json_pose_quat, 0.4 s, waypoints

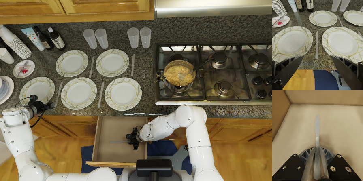R 287 165 -177, -1 57 -82, 100 2 0, 11. L 480 655 98, 64 -3 -77, -5 -100 0, 83. Camera 0 6 1144, 46 7 -88, 0 -100 -8
{"right": {"position": [0.287, 0.165, -0.177], "rotation": [0.211, -0.669, -0.681, -0.209], "gripper": 0.011}, "left": {"position": [0.480, 0.655, 0.098], "rotation": [0.007, 0.939, -0.022, 0.342], "gripper": 0.083}}

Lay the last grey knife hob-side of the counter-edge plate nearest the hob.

{"right": {"position": [0.284, 0.162, -0.170], "rotation": [0.208, -0.670, -0.683, -0.206], "gripper": 0.000}, "left": {"position": [0.480, 0.655, 0.097], "rotation": [0.006, 0.940, -0.021, 0.341], "gripper": 0.084}}
